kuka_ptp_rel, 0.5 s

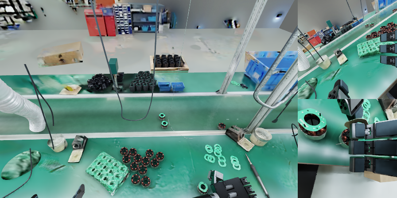R joints 97 -100 -112 -45 98 -121 -42, 293 -351 54, 31 8 -95, 40 89 21, 0, tips -113 -76 121, -80 -74 108, -57 -92 108, -35 -109 101. L joints -9 -65 -157 134 -116 -81 -16, 218 409 141, 89 29 -35, 30 -95 -3, 114, tips -111 41 144, -161 174 130, -136 197 130, -109 215 122. Torso joints 30. Base. Camera 41 2 819, 75 0 -66, 0 -100 0

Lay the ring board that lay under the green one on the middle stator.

R: PTP_REL {A1 1.04, A2 0.81, A3 -2.93, A4 1.13, A5 3.63, A6 -1.12, A7 0.90}
